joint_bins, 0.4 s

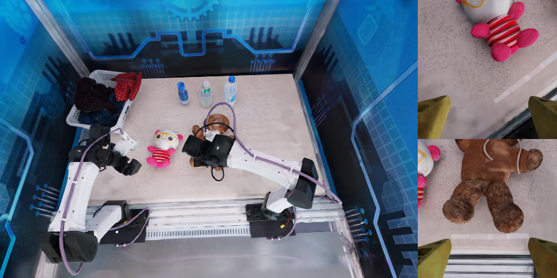R joints 63 85 80 -73 19 61, 179 -67 189, 37 2 -93, 1 -100 -2, 81. L joints -1 57 54 -69 14 34, 198 260 163, 29 -24 -92, -61 -79 2, 82. Camera -144 -49 978, 46 -1 -89, -5 -100 -1

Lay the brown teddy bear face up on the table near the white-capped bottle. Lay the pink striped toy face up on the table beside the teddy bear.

127 128 129 127 127 127 224 126 127 128 128 126 125 225
